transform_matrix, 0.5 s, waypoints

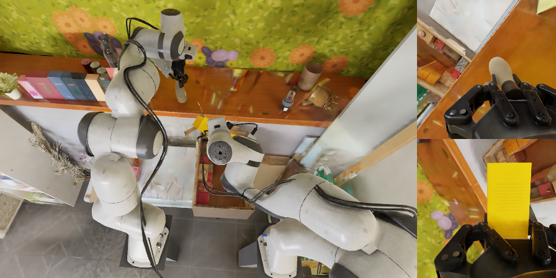R 368 0 463, 65 -3 -76, -65 48 -58, 61. L 621 216 495, -1 0 -100, 77 64 -1, 33. Camera -148 35 1288, 51 2 -86, 7 -100 2
right matrix: -0.386 -0.652 0.652 0.368 -0.874 0.484 -0.034 0.000 -0.293 -0.583 -0.757 0.463; gripper: 0.061
left matrix: -0.640 0.768 -0.010 0.621 0.768 0.640 0.001 0.216 0.007 -0.006 -1.000 0.495; gripper: 0.033

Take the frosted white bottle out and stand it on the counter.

right matrix: -0.391 -0.655 0.646 0.368 -0.871 0.490 -0.030 -0.001 -0.297 -0.575 -0.762 0.464; gripper: 0.020
left matrix: -0.641 0.767 0.001 0.626 0.767 0.641 0.001 0.213 0.000 0.001 -1.000 0.495; gripper: 0.000
